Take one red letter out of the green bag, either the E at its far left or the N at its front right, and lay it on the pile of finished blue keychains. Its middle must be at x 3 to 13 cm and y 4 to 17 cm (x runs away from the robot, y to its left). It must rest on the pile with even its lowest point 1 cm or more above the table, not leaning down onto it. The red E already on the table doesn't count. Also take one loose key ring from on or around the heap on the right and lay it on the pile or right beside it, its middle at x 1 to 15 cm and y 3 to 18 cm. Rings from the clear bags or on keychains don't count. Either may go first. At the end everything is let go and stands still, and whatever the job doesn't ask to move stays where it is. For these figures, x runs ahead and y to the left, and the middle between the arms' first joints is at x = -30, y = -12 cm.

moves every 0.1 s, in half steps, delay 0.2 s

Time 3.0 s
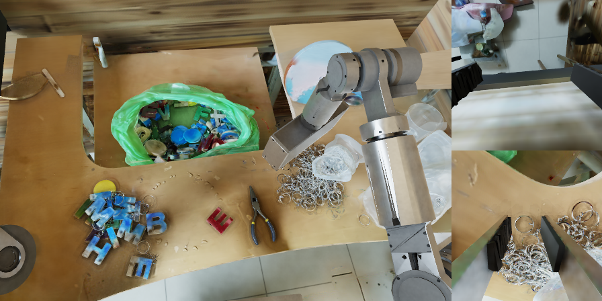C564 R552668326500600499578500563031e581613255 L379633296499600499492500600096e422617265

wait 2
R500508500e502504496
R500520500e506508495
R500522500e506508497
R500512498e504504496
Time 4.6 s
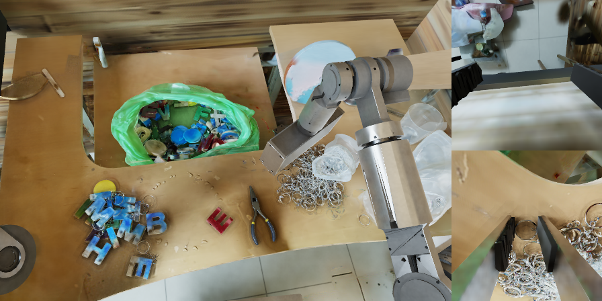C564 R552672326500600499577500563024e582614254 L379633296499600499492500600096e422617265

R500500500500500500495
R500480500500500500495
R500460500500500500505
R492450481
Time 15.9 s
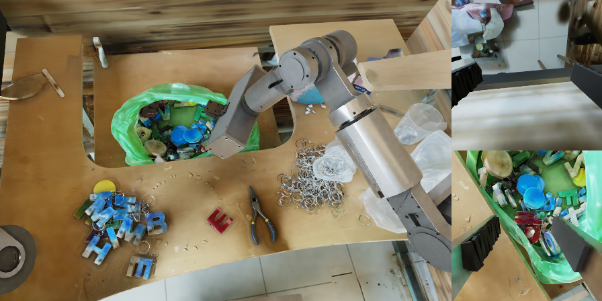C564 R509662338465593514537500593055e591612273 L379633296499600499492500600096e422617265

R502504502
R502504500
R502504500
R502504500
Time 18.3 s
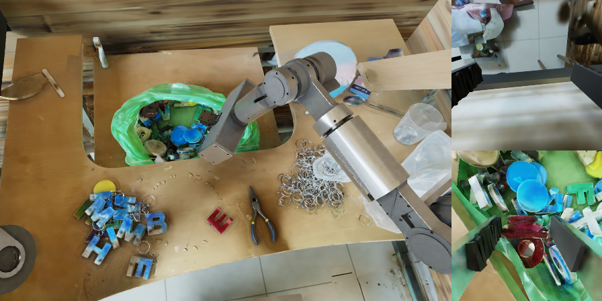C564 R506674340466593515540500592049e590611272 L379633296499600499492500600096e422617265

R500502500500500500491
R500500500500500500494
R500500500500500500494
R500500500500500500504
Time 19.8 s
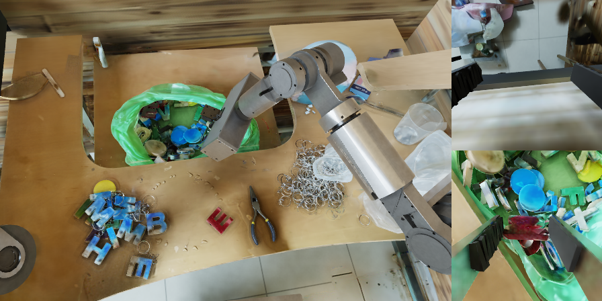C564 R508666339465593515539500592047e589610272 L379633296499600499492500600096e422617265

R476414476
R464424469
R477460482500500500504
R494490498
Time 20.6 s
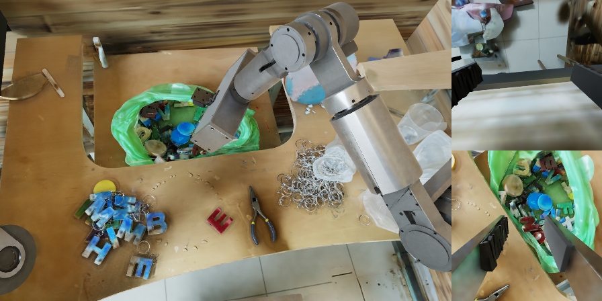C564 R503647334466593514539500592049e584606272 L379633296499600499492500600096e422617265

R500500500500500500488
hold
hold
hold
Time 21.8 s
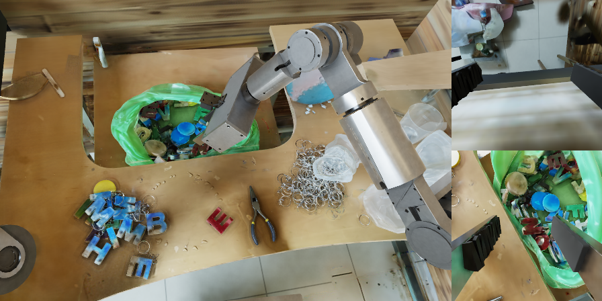C564 R504655336454588505532512594053e590610274 L379633296499600499492500600096e422617265

R506520502493496509500
R506520502495496508500
R506518504496496506500
R504512502496496506500
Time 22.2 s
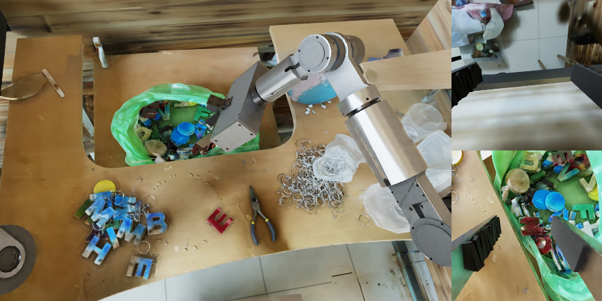C564 R505659336448585499528518594054e593611274 L379633296499600499492500600096e422617265

R502510502
R504512502498498504500
R504510502496498506500
R504510502498498504500
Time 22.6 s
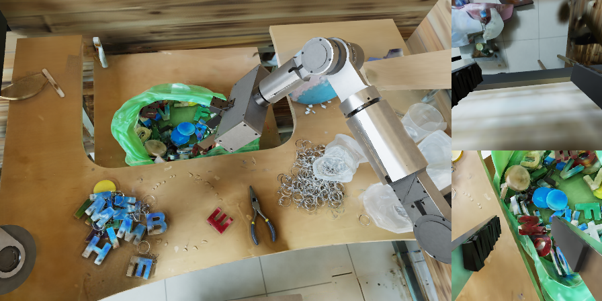C564 R506662337445583496525521595054e594612275 L379633296499600499492500600096e422617265

R502510502498498504500
R502510500498498504500
R502506502498498504500
R502506502
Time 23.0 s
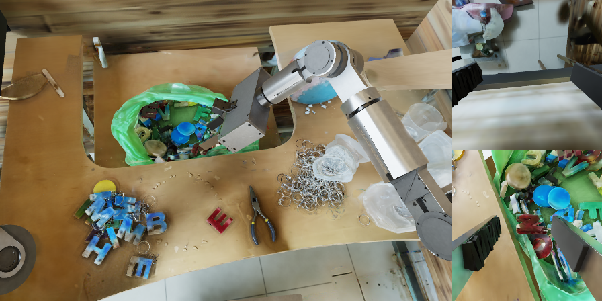C564 R506664337442582493523524594054e596612276 L379633296499600499492500600096e422617265

R502506502498498502500
R502506500
R502504502
R502504500500498502500
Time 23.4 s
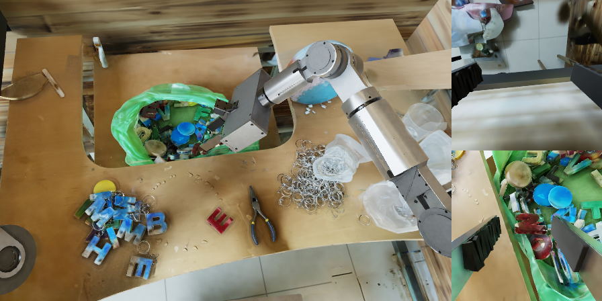C564 R507665337441580491521526594054e596611277 L379633296499600499492500600096e422617265

R502504500
R502504502498500502500
R500504500
R500504500500498502500
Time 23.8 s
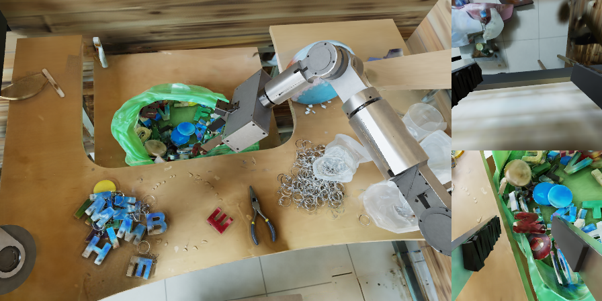C564 R507666337440580490520527594054e597611278 L379633296499600499492500600096e422617265

R502504500500498504500
R502504502
R502506502498500502500
R502504500
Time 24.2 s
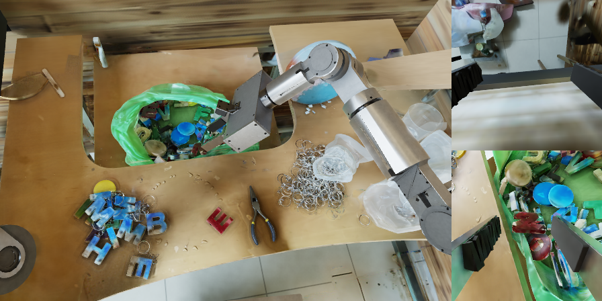C564 R507667338439578489519528594054e597611278 L379633296499600499492500600096e422617265

R500502500
hold
hold
hold
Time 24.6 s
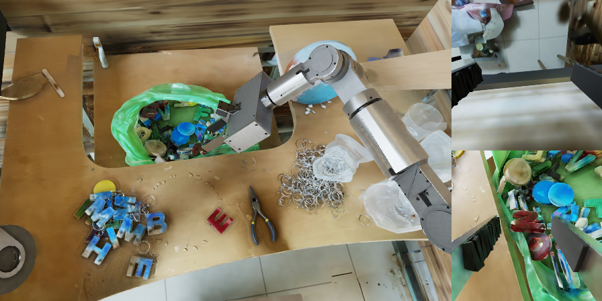C564 R507668338438578489519529594054e598611279 L379633296499600499492500600096e422617265

hold
R496508502498498500500e499490510
R492524501496498498500e496478522
R492524501496500496500e496480520
R496510502e497488510
hold
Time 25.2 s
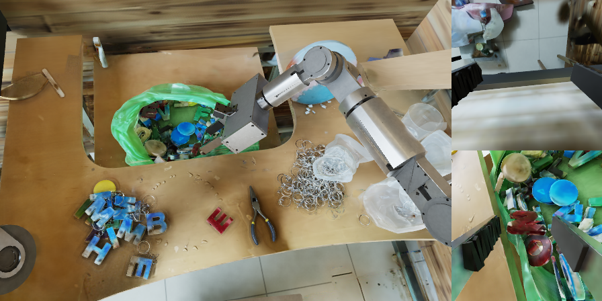C564 R506672338440579486519530593054e597609281 L379633296499600499492500600096e422617265

hold
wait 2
R500502500498498498500
R498504500
R498502500500498496500
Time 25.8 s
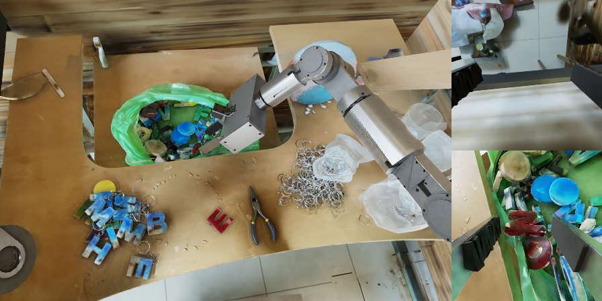C564 R506672338441579485518531593054e597607282 L379633296499600499492500600096e422617265

R498504500500496494500
R496502500500496494500
R498502500
R498502500498498498500
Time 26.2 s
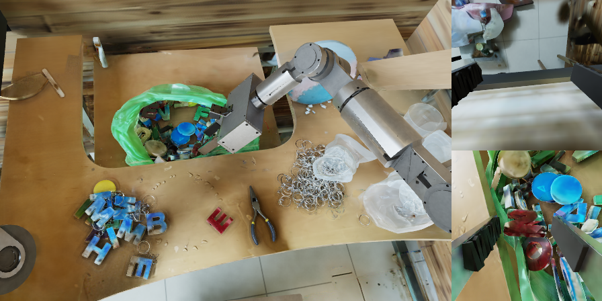C564 R505673338444581484517530594054e595604284 L379633296499600499492500600096e422617265

R498502500
R496502502500500498500
R496504500500498496500
R498502500
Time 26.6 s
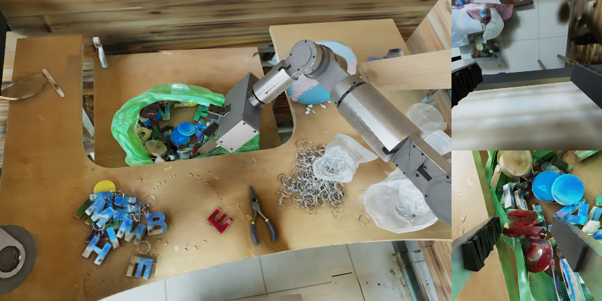C564 R505674338445582483517530594054e594601286 L379633296499600499492500600096e422617265

R498502500
hold
R500502500
R500504498
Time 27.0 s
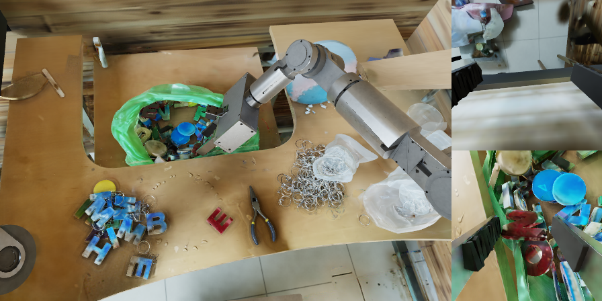C564 R504674338447583483516530594054e594599287 L379633296499600499492500600096e422617265

hold
R500504498
R500504498
R500504498
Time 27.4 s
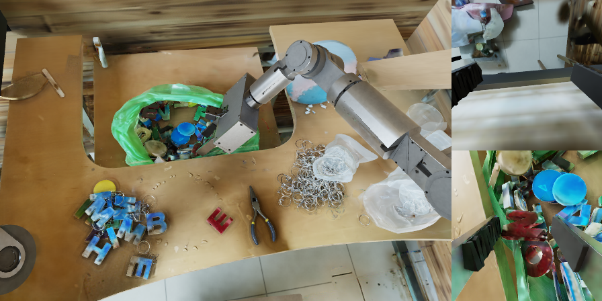C564 R504675338446583483516530594054e594599287 L379633296499600499492500600096e422617265

R500500500
R500500500
hold
hold
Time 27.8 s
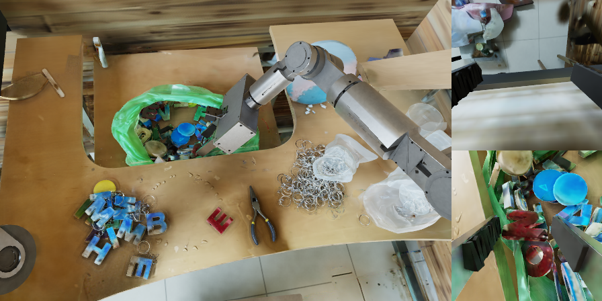C564 R504675338446583483516530594054e593599287 L379633296499600499492500600096e422617265

hold
R500502500502498498500
R500502500504496494500
R500502500504496494500
R500500500502496494500
R502502500502496494500
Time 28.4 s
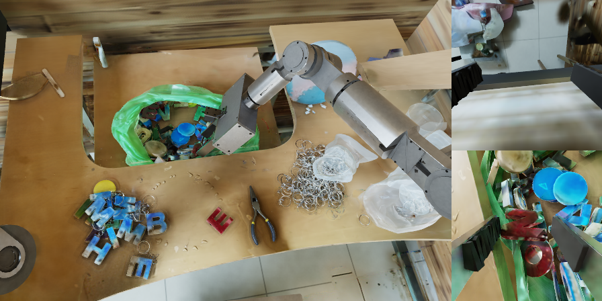C564 R504675338449585484515527595054e592598287 L379633296499600499492500600096e422617265

R500500502504496494500
hold
hold
hold
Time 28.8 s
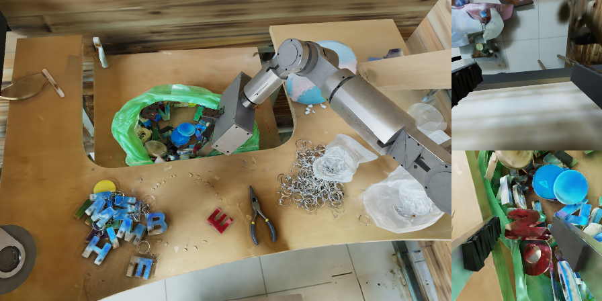C564 R505675338453587484514525596054e591596288 L379633296499600499492500600096e422617265

hold
R502502500
R504504500
R504504502
hold
R502500500
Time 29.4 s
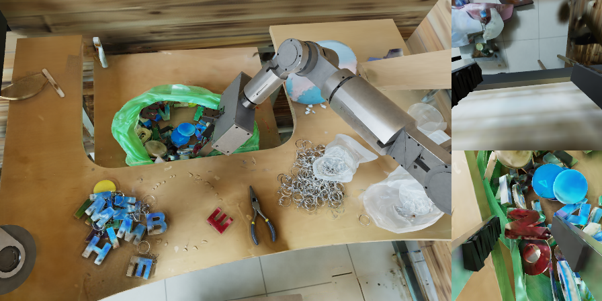C564 R505676338453587484514525596054e591596288 L379633296499600499492500600096e422617265

R504502500
R502504500
R502502500
R502502500
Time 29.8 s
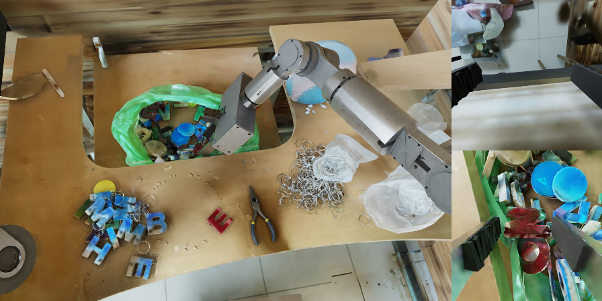C564 R505677338453587484514525596054e592596288 L379633296499600499492500600096e422617265

R502502500500500500495
R502500500500500500495
R500500500500500500493
R500500500500500500493
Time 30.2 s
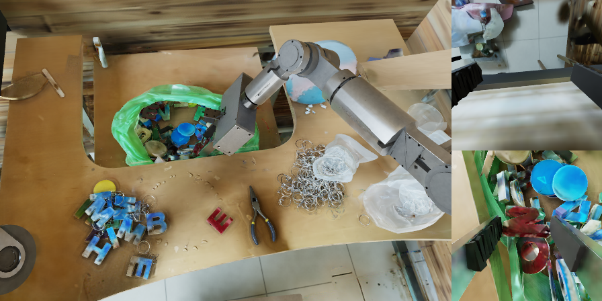C564 R506677338453587484514525596049e592596288 L379633296499600499492500600096e422617265

R502500500500500500493
R500500500500500500495
R500500500500500500495
R500500500500500500507
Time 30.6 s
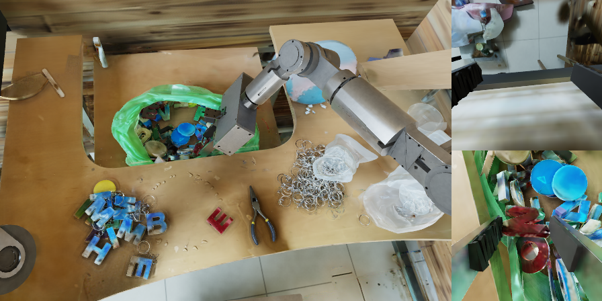C564 R506677338453587484514525596048e592597288 L379633296499600499492500600096e422617265

hold
hold
hold
R502494500
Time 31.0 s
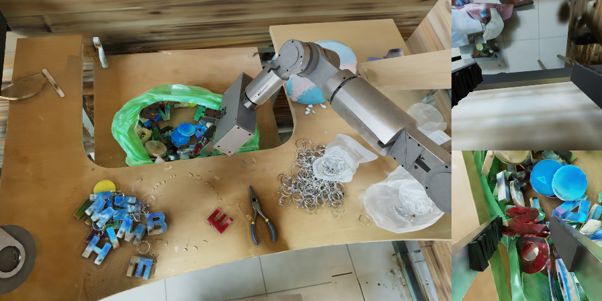C564 R506677338453587484514525596048e592597288 L379633296499600499492500600096e422617265

R502488500
R504472502
R508454503
R504442498
R499434492
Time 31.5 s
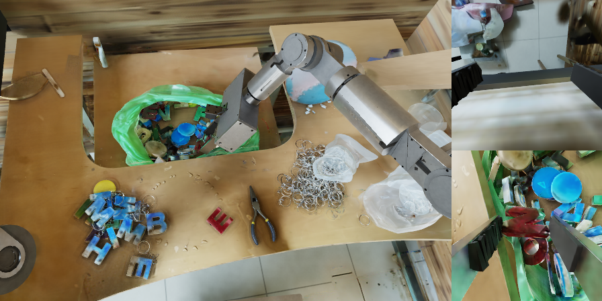C564 R507670338453587484514525596048e592599286 L379633296499600499492500600096e422617265

R485440467
R471450443
R477472458
R488492481
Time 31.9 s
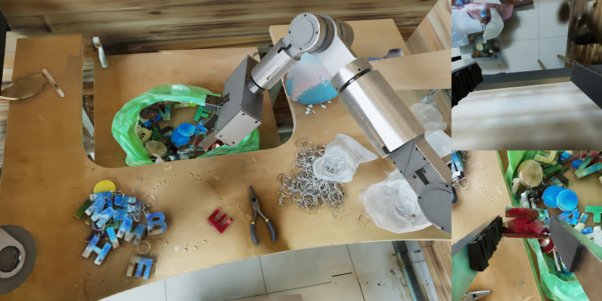C564 R504657331453587484514525596048e591602283 L379633296499600499492500600096e422617265

R489496487
R491496487
R493496489
R493496489
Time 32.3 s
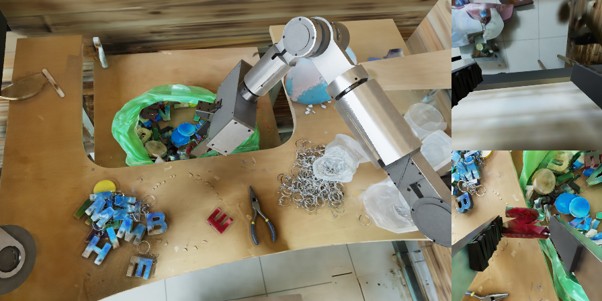C564 R501655328453587484514525596048e589603279 L379633296499600499492500600096e422617265

R493496491
R495498492
R497498492
R497498494
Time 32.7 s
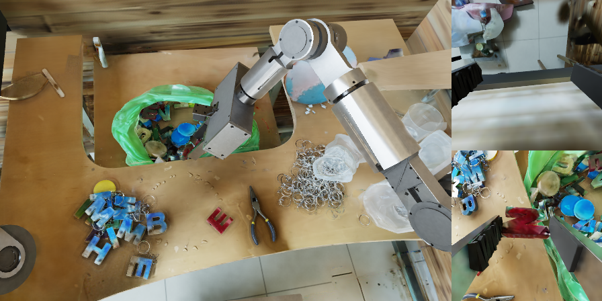C564 R500654326453587484514525596048e588604278 L379633296499600499492500600096e422617265

R494498496
R496498496
R496498496
R496498496
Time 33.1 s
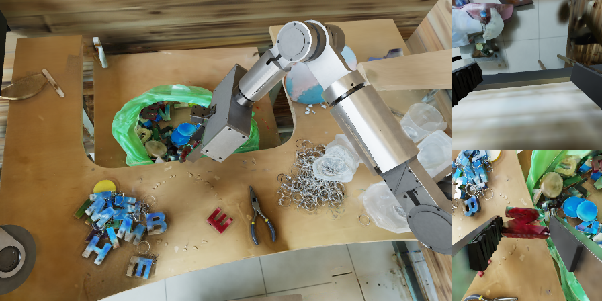C564 R499654324453587484514525596048e587604277 L379633296499600499492500600096e422617265

R498498496
R498500496
R496500496
R496498496
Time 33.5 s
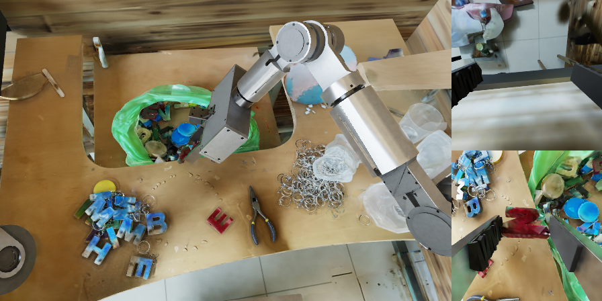C564 R498654324453587484514525596048e587604277 L379633296499600499492500600096e422617265

R498498496
R498498496
R498498496
R496498496
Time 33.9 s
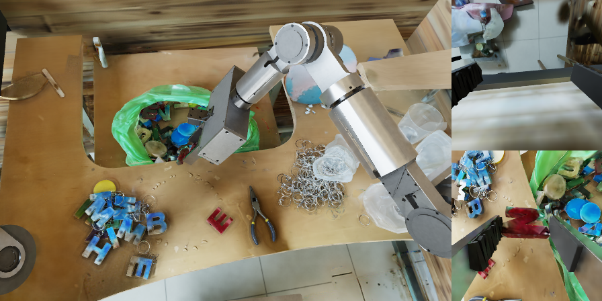C564 R498653323453587484514525596048e587604276 L379633296499600499492500600096e422617265

R496500496
hold
hold
hold
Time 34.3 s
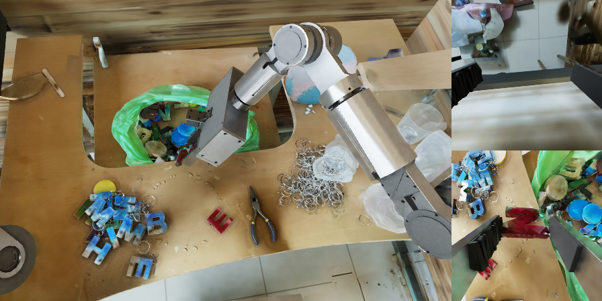C564 R497653322453587484514525596048e586605276 L379633296499600499492500600096e422617265

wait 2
R494502501502502500500e500504496
R482514504510506503500e503516486
R466526503517508507500e508532475
R448532496523510510500e511540465
R435528483525512514500e514548455
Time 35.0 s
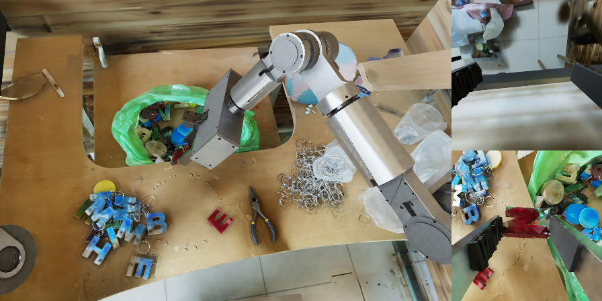C564 R492656323449586493517518597048e587608272 L379633296499600499492500600096e422617265

R425520462524510520500e518552449
R419512439524506526500e521552446
R419504415520502528500e523550444
R426494404512500527500e520542449
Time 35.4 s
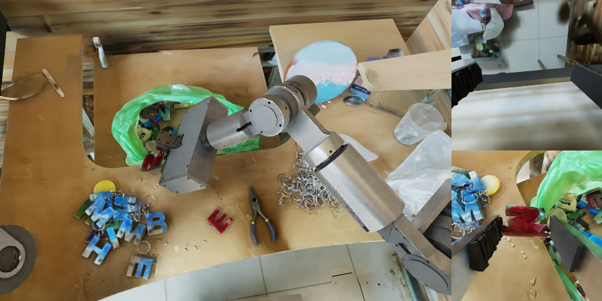C564 R475659316436575514524502597048e590618263 L379633296499600499492500600096e422617265

R438488403508496527500e518534455
R455488416504496520500e515526465
R476494448501498510500e508514481
R492498481e503506492
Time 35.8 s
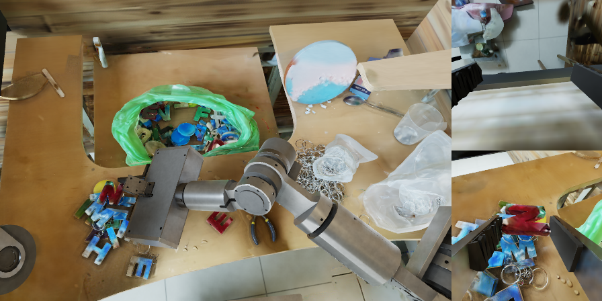C564 R461657296422560518523500597048e594625254 L379633296499600499492500600096e422617265

hold
hold
hold
hold
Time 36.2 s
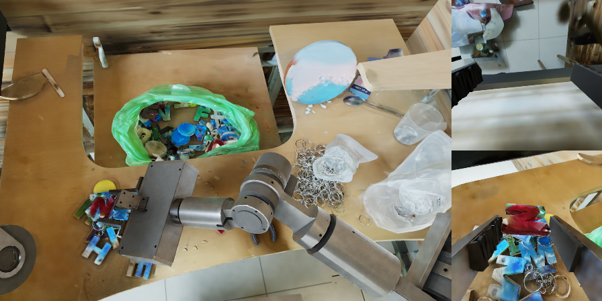C564 R460656294421559518522500597048e595627252 L379633296499600499492500600096e422617265

R500512500
R500524500
R502516500
R502510500
R500512500
R500508500
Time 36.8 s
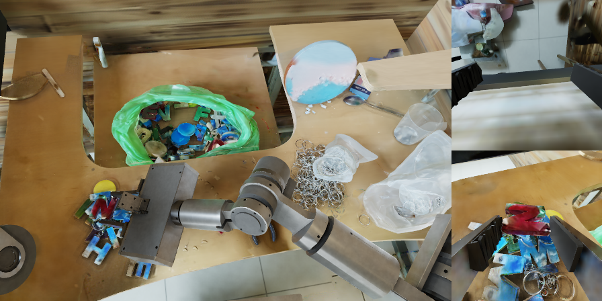C564 R460660294421559518523500597048e595627251 L379633296499600499492500600096e422617265

hold
R500502500500500500514
R500500500500500500513
hold
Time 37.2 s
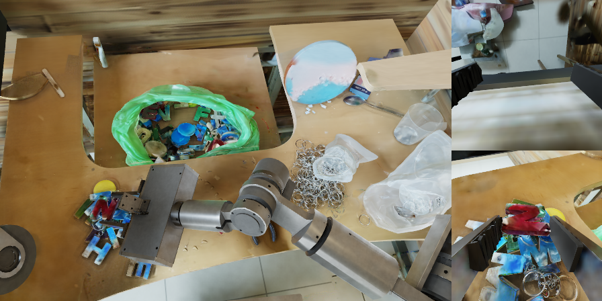C564 R460661294421559518523500597058e595627251 L379633296499600499492500600096e422617265

hold
hold
hold
R516456497
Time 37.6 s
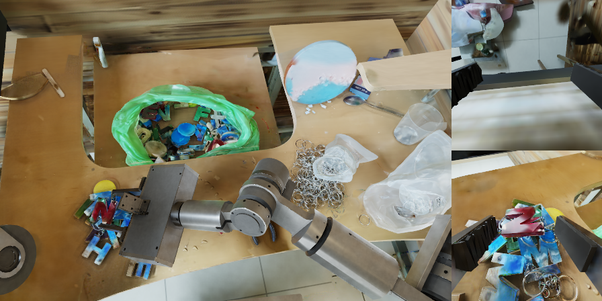C564 R460661294421559518523500597061e596627252 L379633296499600499492500600096e422617265

R533410493
R545406496e526506520
R550412496e528506524
R528452500
R506490502
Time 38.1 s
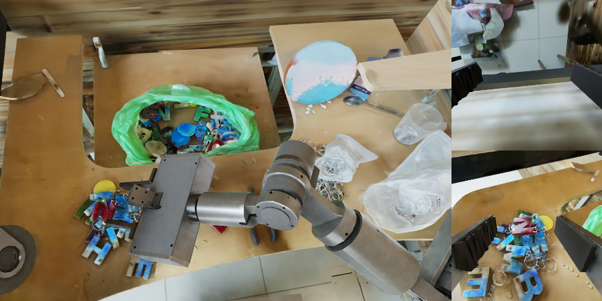C564 R470641292422559518522500598061e599628254 L379633296499600499492500600096e422617265

hold
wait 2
R502506524500504498500e498498502
R513520587500518494500e487488511
R530536651499530488500e474476520
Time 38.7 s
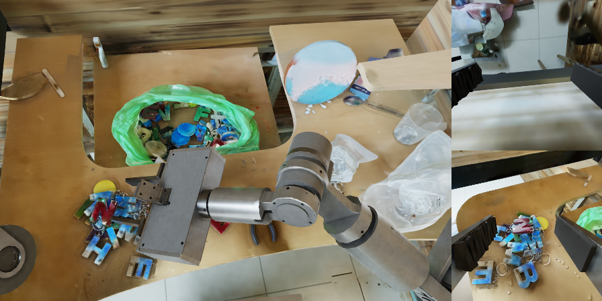C564 R471641294422560519524500597061e599627256 L379633296499600499492500600096e422617265

R549554685496538482500e463464529
R565568684494540477500e459456533
R573578657488534475500e459452535
R571582614484528477500e461450533
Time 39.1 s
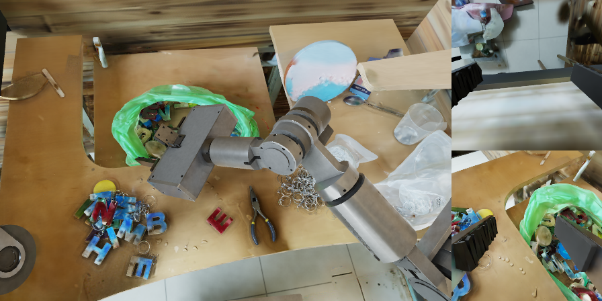C564 R482653333440570537550496587061e593621261 L379633296499600499492500600096e422617265

R556572571486520479500e468456525
R539556537487512485500e476464520
R519530516493506491500e487480511
R506510502e496492504
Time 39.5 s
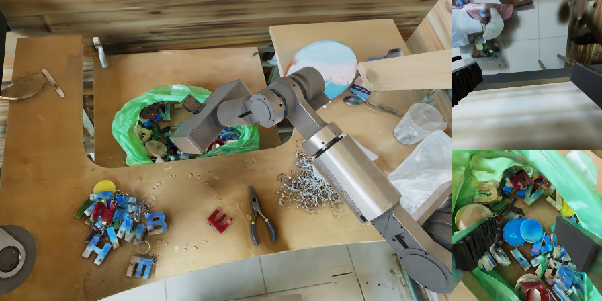C564 R495670351458583537562496578061e586612266 L379633296499600499492500600096e422617265

hold
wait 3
R500502502500500500495
R500504502500500500495
R500504500500500500493
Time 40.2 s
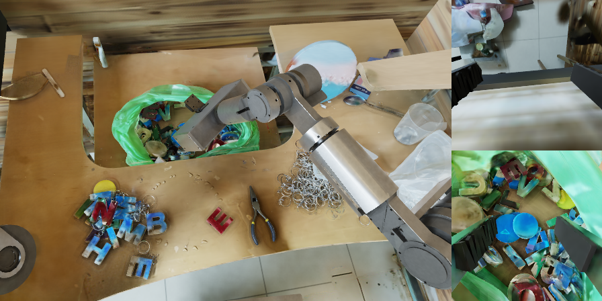C564 R496672351460584537563496578058e585610267 L379633296499600499492500600096e422617265

R498504500500500500493
R498504502500500502493
R500504502500500502493
R500506500500500500493
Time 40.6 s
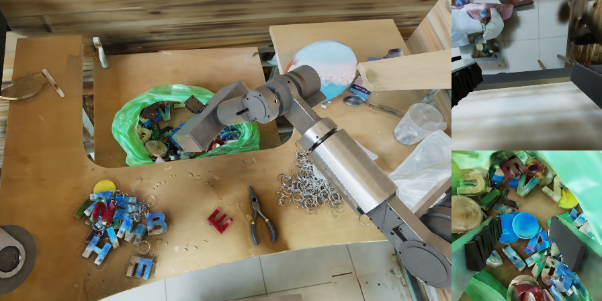C564 R495672351459584537563496578048e585610268 L379633296499600499492500600096e422617265

R500506500500500500493
R500504502500500500493e507498511
R498504502500500500493e507498513
R500506504500500498493
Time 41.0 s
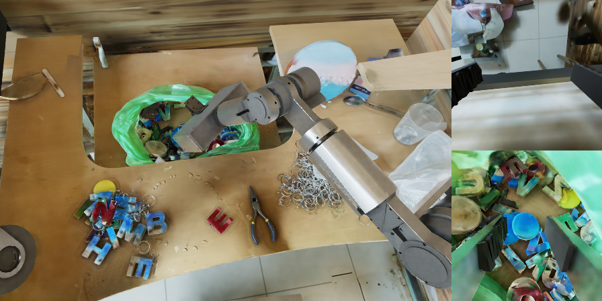C564 R495673351459584537563497578037e586610268 L379633296499600499492500600096e422617265

R500506502500500500493
R500502502500500500493
R500504500500498500493
R498504500500498500493
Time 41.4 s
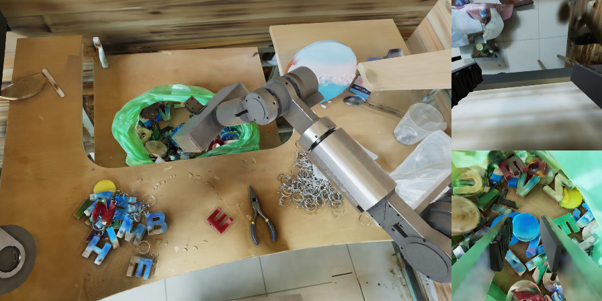C564 R495674352460584537563497577026e586610269 L379633296499600499492500600096e422617265

R500506500500500500493
R500504502500500500493
R500504502500500500493
R500502502500500500494
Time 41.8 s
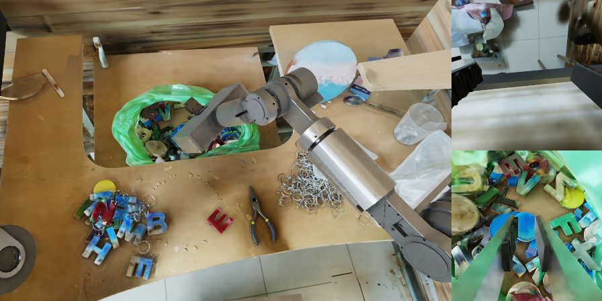C564 R495675351459584536563497578015e586610269 L379633296499600499492500600096e422617265

R500506500500500500495
R498506502500500500495
R500506502500500500495
R500502502
